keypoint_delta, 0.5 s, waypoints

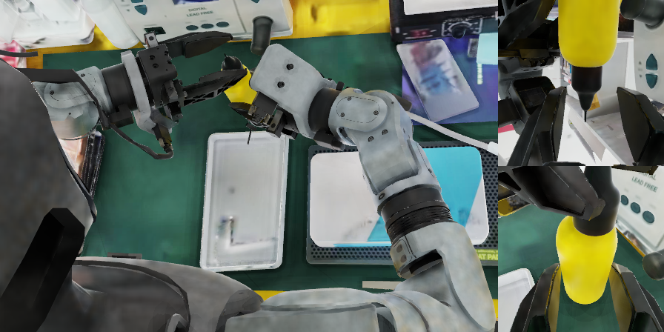R -160 653 304, -85 31 43, 46 1 89, 34. L -161 584 314, 87 31 37, -39 -2 92, 39. Camera 698, -22 93 30, 97 23 0

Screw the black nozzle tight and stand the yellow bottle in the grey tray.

R500515500517502529485501468 L576445496315645472376642512
